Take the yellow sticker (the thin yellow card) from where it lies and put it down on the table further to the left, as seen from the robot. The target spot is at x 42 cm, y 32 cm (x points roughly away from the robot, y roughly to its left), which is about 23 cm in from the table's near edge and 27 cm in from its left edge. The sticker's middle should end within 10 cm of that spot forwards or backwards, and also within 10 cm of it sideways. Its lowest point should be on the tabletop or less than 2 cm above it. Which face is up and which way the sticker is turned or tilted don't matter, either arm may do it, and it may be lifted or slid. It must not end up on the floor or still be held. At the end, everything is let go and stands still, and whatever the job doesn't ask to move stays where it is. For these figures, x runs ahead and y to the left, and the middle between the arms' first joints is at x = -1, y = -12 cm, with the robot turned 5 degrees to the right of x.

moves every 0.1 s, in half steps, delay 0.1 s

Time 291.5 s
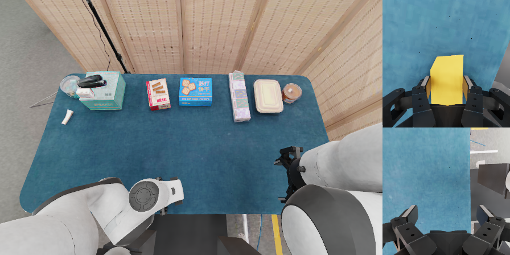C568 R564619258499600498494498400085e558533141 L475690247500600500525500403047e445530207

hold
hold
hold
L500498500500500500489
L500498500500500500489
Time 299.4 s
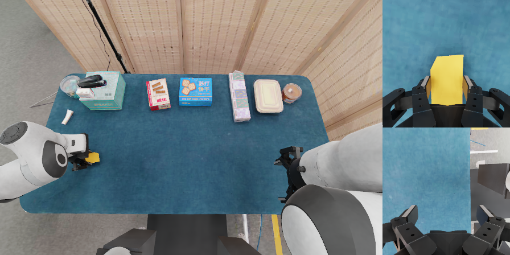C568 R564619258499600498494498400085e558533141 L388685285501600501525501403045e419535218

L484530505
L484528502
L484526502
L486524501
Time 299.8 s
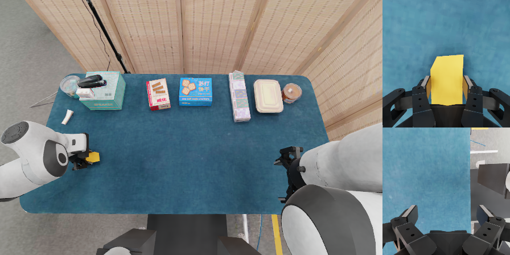C568 R564619258499600498494498400085e558533141 L388685285501600501525501403045e419536219

L486524501
L486524501
L486524501
L486524501
L488522501
L491518502
L494510502
L497504502
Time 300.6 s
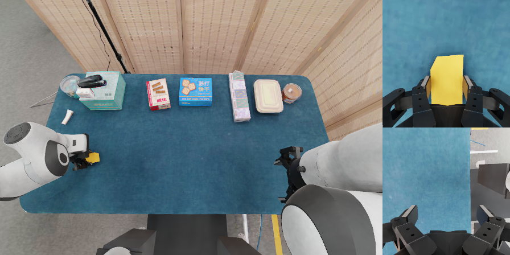C568 R564619258499600498494498400085e558533141 L386688285501600500525500403045e418537221

hold
hold
hold
hold
L499498498500502503518
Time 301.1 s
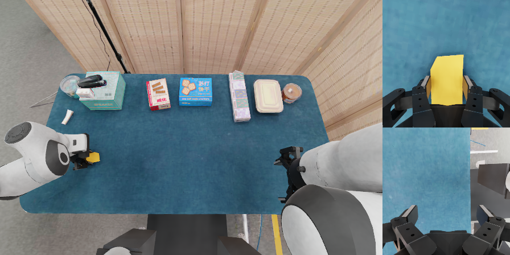C568 R564619258499600498494498400085e558533141 L386689286501600500525500403045e417537222

L499498498500500503518
L502496499498500501518
L504496499498498501514
L504480499
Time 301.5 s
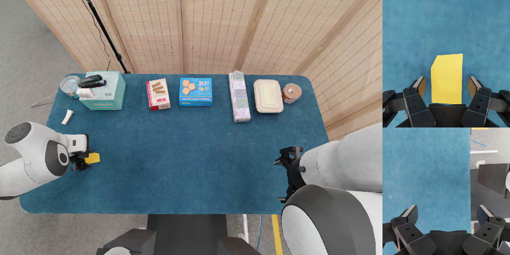C568 R564619258499600498494498400085e558533141 L385689286500600500524500403063e417537222

L504462499
L506426498
L508394497
L511370494
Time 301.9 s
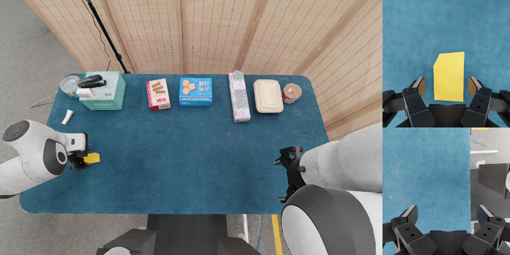C568 R564619258499600498494498400085e558533141 L384685287500600500523500403063e419535218

L513360490
L515378486
L516404482
L516440482
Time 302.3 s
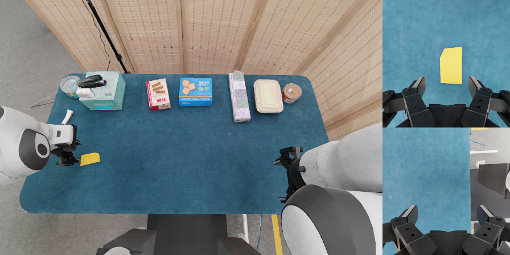C568 R564619258499600498494498400085e558533141 L384669288500600500522501403063e423531209

L518470481
L518486481
L518492481
L518492481
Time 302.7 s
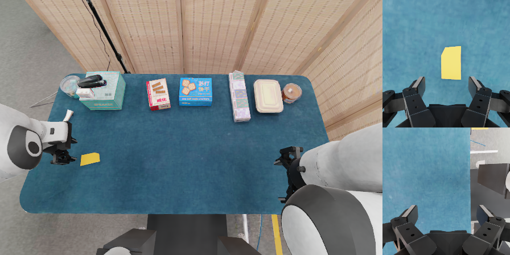C568 R564619258499600498494498400085e558533141 L384664288500600501522501403063e425529205

L516492482
L516492482
L515490483
L512490486
L512488486
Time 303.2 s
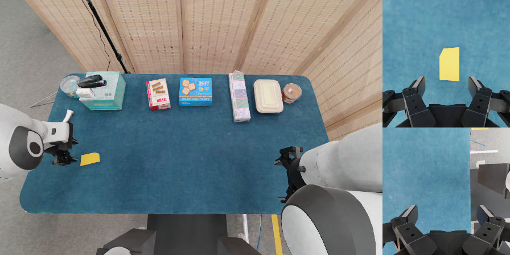C568 R564619258499600498494498400085e558533141 L385665287500600500523500403063e425529205

L510488487
L510488487
L510488487
L510488487
L512488486
L511488489
L508490491
L505492493
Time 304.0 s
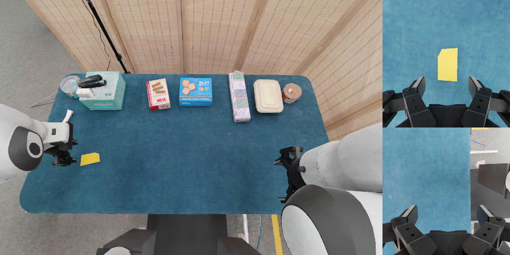C568 R564619258499600498494498400085e558533141 L386664286500600500524500403063e425529204

L503494495
L503496495
L503496495
L503498498
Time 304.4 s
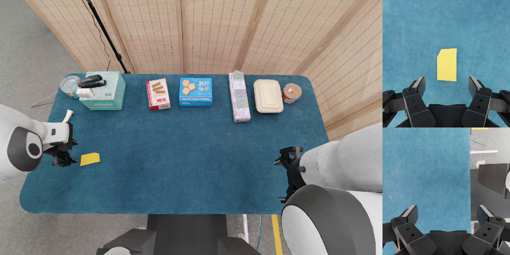C568 R564619258499600498494498400085e558533141 L386664286500600500525500403063e426529203

hold
hold
hold
hold
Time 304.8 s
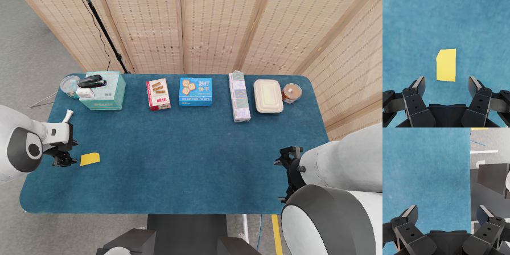C568 R564619258499600498494498400085e558533141 L386663286500600500525500403063e426528203

hold
hold
hold
hold
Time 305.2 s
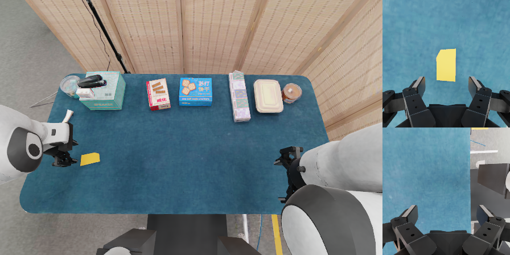C568 R564619258499600498494498400085e558533141 L386663286500600500525500403063e426528203

hold
hold
hold
hold
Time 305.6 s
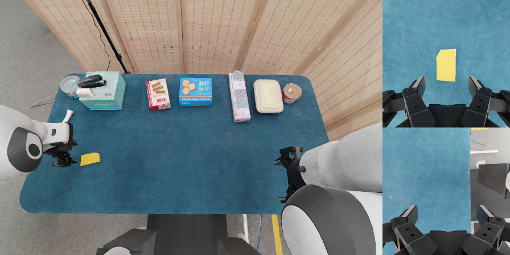C568 R564619258499600498494498400085e558533141 L386663286500600500525500403063e426528203

hold
hold
hold
hold
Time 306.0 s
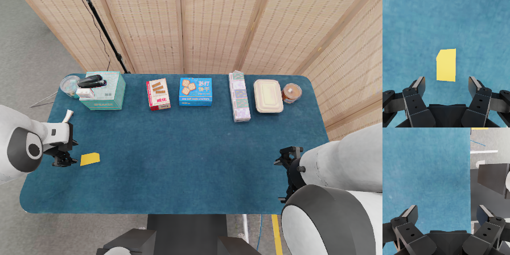C568 R564619258499600498494498400085e558533141 L386663286500600500525500403063e426528203

done
